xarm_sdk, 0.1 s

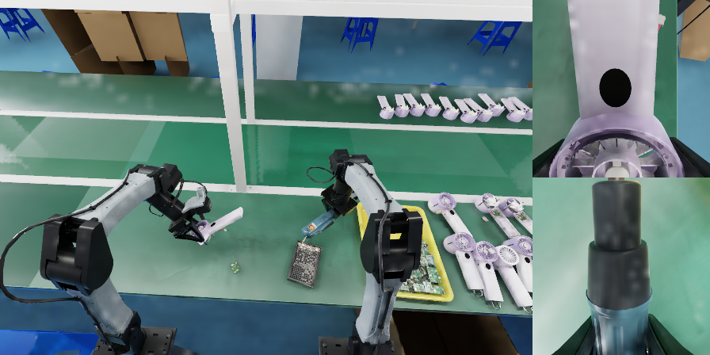R 394 -267 93, -1 0 -100, -77 -64 1, 30. L 283 156 134, -22 -64 -74, -92 -11 36, 63. Camera -57 -54 832, 63 2 -78, 5 -100 1
right.set_servo_cartesian([393.6, -267.1, 93.2, 179.5, 0.4, -50.3])
right.set_gripper_position(261)
left.set_servo_cartesian([282.9, 156.3, 133.9, 153.7, -34.5, -67.7])
left.set_gripper_position(547)

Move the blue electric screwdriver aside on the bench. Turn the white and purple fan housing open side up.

right.set_servo_cartesian([403.5, -255.2, 106.3, 179.4, 0.7, -60.4])
right.set_gripper_position(0)
left.set_servo_cartesian([276.6, 117.9, 157.1, 146.6, -43.1, -58.9])
left.set_gripper_position(278)
